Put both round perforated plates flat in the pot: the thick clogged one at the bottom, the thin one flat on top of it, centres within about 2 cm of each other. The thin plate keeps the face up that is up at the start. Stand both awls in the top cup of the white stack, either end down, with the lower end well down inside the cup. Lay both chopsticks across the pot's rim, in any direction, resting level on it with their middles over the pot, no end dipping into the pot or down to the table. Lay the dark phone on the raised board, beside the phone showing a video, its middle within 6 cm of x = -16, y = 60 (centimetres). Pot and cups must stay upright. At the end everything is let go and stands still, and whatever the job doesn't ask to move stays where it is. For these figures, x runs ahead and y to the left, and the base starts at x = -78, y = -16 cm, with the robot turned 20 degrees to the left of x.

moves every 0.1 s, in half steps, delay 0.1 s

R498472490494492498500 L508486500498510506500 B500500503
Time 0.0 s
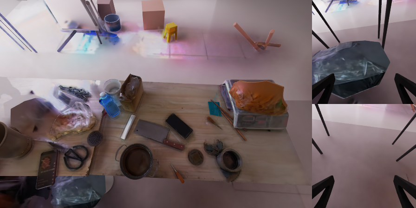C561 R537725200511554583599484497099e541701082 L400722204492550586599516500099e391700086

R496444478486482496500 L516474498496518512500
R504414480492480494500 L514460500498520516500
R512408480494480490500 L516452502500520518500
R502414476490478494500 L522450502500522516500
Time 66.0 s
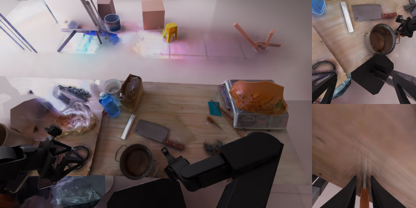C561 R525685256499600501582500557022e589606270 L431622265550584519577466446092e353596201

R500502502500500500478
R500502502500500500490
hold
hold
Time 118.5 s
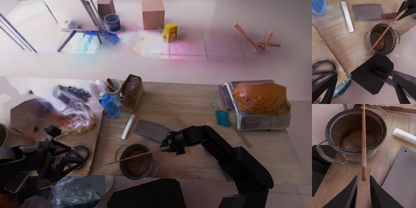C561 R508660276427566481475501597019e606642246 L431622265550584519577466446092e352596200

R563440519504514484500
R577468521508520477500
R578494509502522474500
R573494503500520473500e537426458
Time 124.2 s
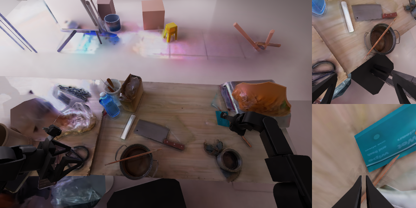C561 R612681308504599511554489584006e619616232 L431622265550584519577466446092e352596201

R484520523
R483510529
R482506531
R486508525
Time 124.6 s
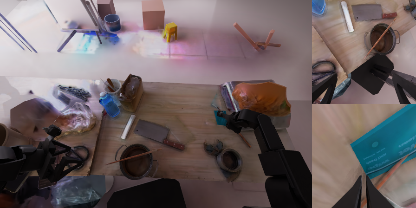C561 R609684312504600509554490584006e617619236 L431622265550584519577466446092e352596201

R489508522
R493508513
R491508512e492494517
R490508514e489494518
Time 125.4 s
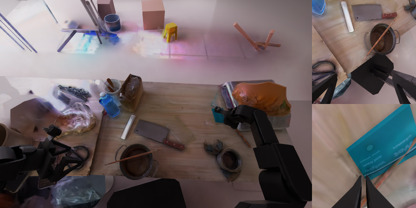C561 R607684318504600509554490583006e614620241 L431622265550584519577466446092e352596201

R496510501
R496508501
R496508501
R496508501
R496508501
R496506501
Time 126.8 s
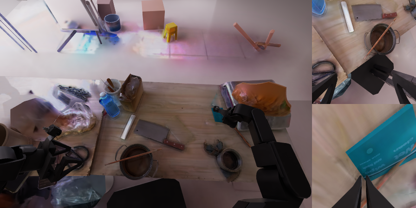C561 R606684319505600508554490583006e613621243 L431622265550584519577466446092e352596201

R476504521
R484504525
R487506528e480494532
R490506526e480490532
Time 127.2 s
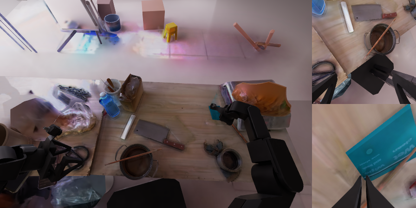C561 R602684323504600509554490584006e610622247 L431622265550584519577466446092e353596201

R494506523
R492504525
R492482506500502502500
R492460490499504504500
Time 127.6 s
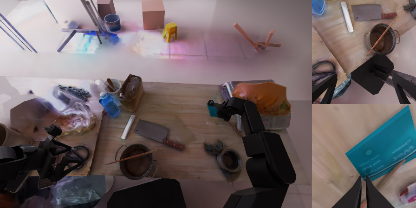C561 R601684328505600508554491584006e607620251 L431622265550584519577466446092e352596201

R496440456507508512508
R504424433514512518508
R526440412511512513511e568440389
R529466414506514510507e550446403
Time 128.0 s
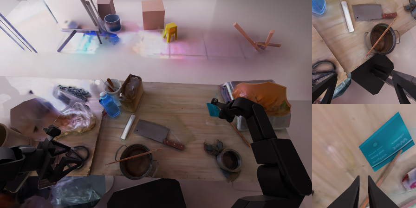C561 R599674322496599513562492578014e613616243 L431622265550584519577466446092e352596200

R514484442501506504500
R517488457501506504500
R530500452499514506500
R550502438499518506500
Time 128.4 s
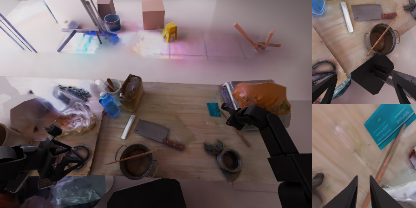C561 R604671312493598516569494572019e619609231 L431622265550584519577466446092e353596201

R561498432499520504500
R555502433497520505500
R549504434497518505500
R551504436497518503500
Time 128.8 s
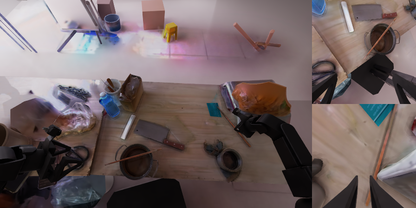C561 R614671303490598518578496562019e622604221 L431622265550584519577466446092e352596200

R551502434495518505500
R532500454495512503500
R530504460496510501500
R527506463498510501500
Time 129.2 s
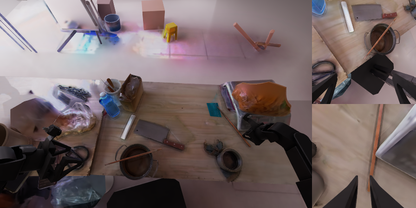C561 R622671295489598518584499554019e623599215 L431622265550584519577466446092e352596201

R537508456496512501500
R528500468498510500500
R520506476496508499500
R517510481496506499500
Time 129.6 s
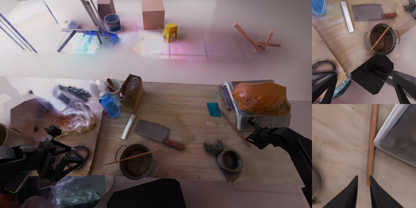C561 R626673291489598518587500550019e623597213 L431622265550584519577466446092e352596201

R519512480497506497500
R521508480497506497500
R521508480497506497500
R523506481497506497500
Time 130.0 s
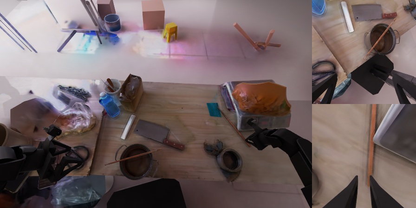C561 R626676290490598518588501548019e623597213 L431622265550584519577466446092e352596201

R524506479497506497500
R523504481497506497500
R521502482
R518498486
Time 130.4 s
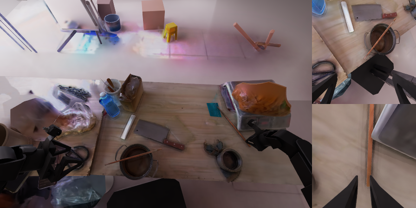C561 R628677289490598517589501546019e623597213 L431622265550584519577466446092e352596201

R515496487
R513496487
R513496487
R511496490
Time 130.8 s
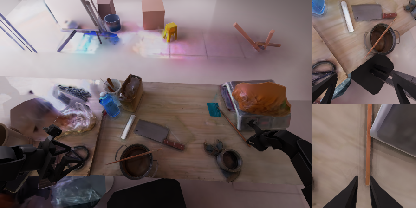C561 R629678288491598516589501546019e623597213 L431622265550584519577466446092e352596201

R505496495
hold
hold
hold
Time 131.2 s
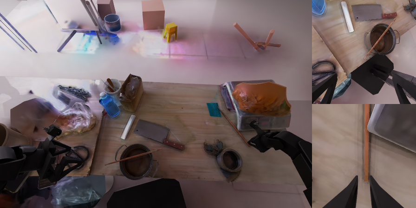C561 R630677287492598516589500545019e623596213 L431622265550584519577466446092e352596201

R502504500
R504510499
R506512499
R506516499
R504520499
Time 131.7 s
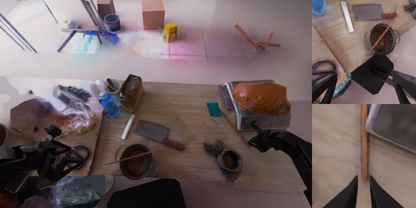C561 R631678287492598517590500544019e623596213 L431622265550584519577466446092e352596201

R500520500
R498522501
R493524502
R493524502
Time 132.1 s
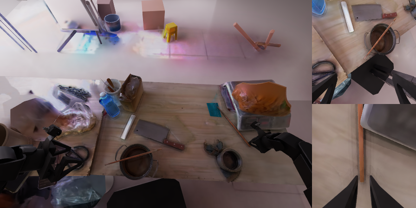C561 R633680287492598517590500543019e623596213 L431622265550584519577466446092e352596201

R494526501
R493526502
R493522502
R493520502
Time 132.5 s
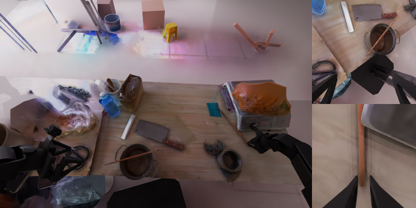C561 R632683287492598517590500544019e623597215 L431622265550584519577466446092e352596201

R495522503
R494524501
R493524502
R493524504
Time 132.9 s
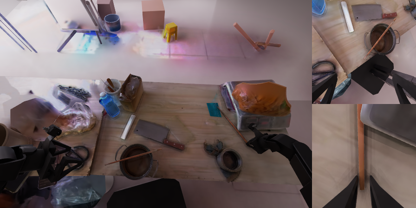C561 R632685287492598517590500544019e623598215 L431622265550584519577466446092e352596201

R500500500500500500500
R500500500
hold
hold
R498502501500500500481
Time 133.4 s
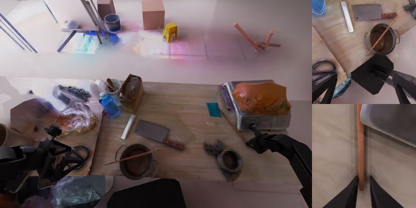C561 R632685287492598518590500544019e623598216 L431622265550584519577466446092e352596201

R497502503500500500481
R496502501500498502492
R496502501500498502495
R500500502502500500495
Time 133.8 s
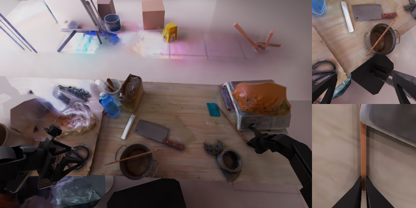C561 R633685287492598517590500544006e623598215 L431622265550584519577466446092e352596201

R500500502502500500495
R492498490500504500495
R485498478500510500495
R489496462498508500495
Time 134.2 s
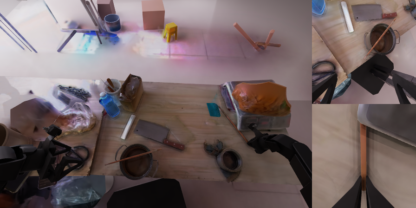C561 R633685287493598519591498541006e623597215 L431622265550584519577466446092e352596201

R493494451
R497462462
R497434470
R474406490
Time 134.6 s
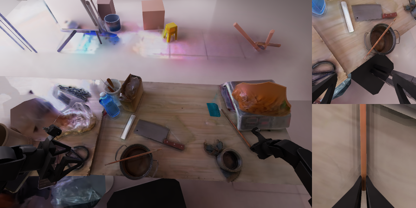C561 R634682279495599515593499538006e623592209 L431622265550584519577466446092e352596201

R458384502508498502495
R467410510512496503495
R472464512509494504495
R479492511505496503495
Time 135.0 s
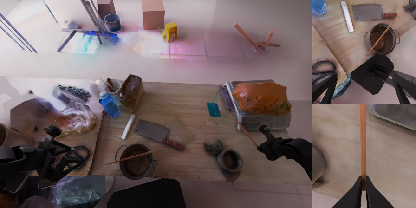C561 R631667277496599516593498537006e622587201 L431622265550584519577466446092e352596200

R479494509
R482494508
R484494508
R488494507
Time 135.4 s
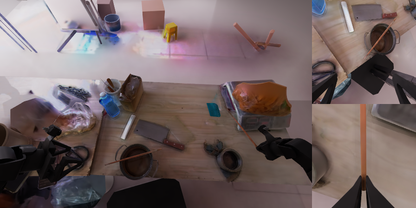C561 R630667278495598517592498538006e622587201 L431622265550584519577466446092e352596201

R493496504
R495498503
hold
hold
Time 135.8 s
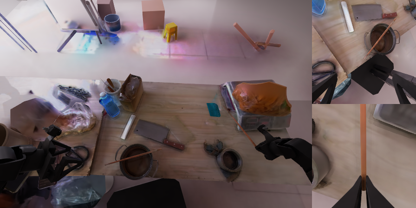C561 R629667278494598517592499539006e622587201 L431622265550584519577466446092e352596201

hold
R470492503504488507495
R443484507509476514495
R430480508510470519495
R433478506510470517495
R434478511510472517495
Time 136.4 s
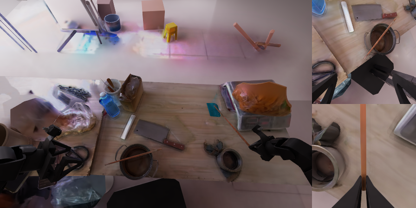C561 R618664279481596520584506553006e622588200 L431622265550584519577466446092e352596201

R429478512510470517495
R429478514512470517495
R431478512512470517495
R432478510510470517495
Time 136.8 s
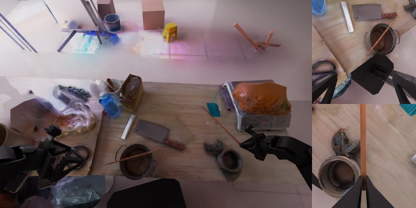C561 R604660280464591521570511570006e623590201 L431622265550584519577466446092e352596201

R431478512510470517495
R429478512512470517495
R430480510511472515495
R433484504510472509495
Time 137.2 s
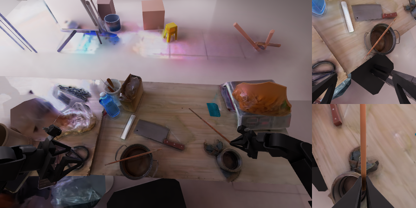C561 R590656282449584518552513584006e623593205 L431622265550584519577466446092e352596201

R430486501509472506495
R429490497506474499495
R430494493505476495495
R427496488506476491495
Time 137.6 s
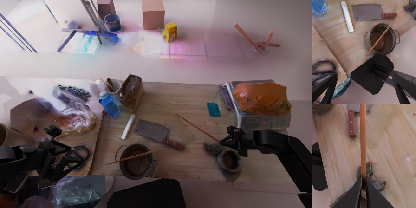C561 R576654282443581512536512592006e624596209 L431622265550584519577466446092e352596201

R428498485505476487495
R426498482505476487495
R424498484505476489495
R426500482505476487495
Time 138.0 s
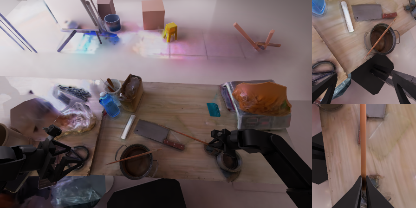C561 R563654279448585506524507597006e623600213 L431622265550584519577466446092e352596201

R424498484505476487495
R424498482505476487495
R424498484505476489495
R426498482505478489495
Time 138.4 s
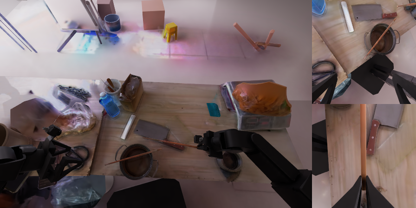C561 R549655276457590501510503599006e622605222 L431622265550584519577466446092e352596201

R424496482505478489495
R425496480505476489495e475544570
R422496481504476491495e467542576
R423502479502476492495
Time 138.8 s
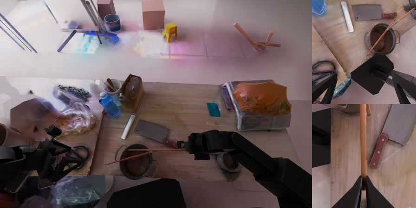C561 R535654274466594500497499600006e617611235 L431622265550584519577466446092e352596201

R429508477501478488495
R429500481503478488495
R429502481501476488495e441492582
R454502487500484492495e461474552
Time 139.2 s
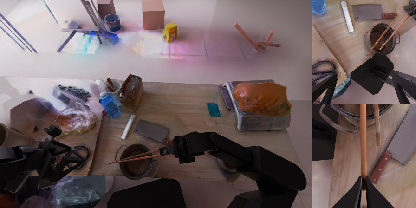C561 R521654270474596497483499598006e609617250 L431622265550584519577466446092e352596201

R467504490502488490495
R469510490502492490495
R460508488500488492495
R471512493501490494495e467474533
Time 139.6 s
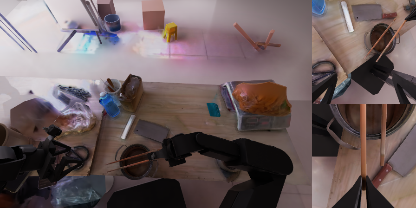C561 R513654268479598494474500597006e601614259 L431622265550584519577466446092e352596201

R485518501503494495495
R494522501502496492495
R494520499
R498522501e493472504
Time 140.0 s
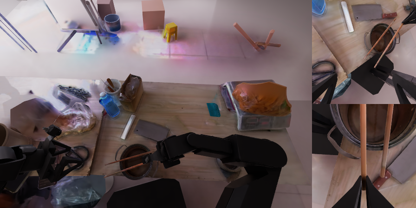C561 R509656267482598494470500595006e596611264 L431622265550584519577466446092e352596201

R503526503e498464500
R510518509503504495495
R506520508
R509516504
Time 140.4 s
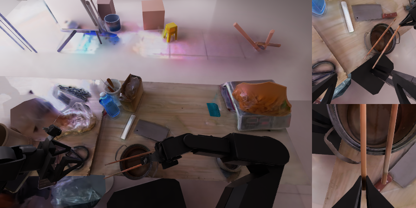C561 R508659267482598495469500595006e595607265 L431622265550584519577466446092e352596201

R508512502e501478496
R508510502e501478496
R512504509
R509504506
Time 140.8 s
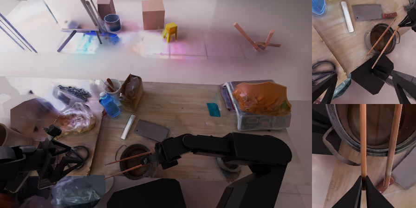C561 R508661266482598493469501595006e594605266 L431622265550584519577466446092e352596201

R506504508
R505504503
R503502503
R503502503
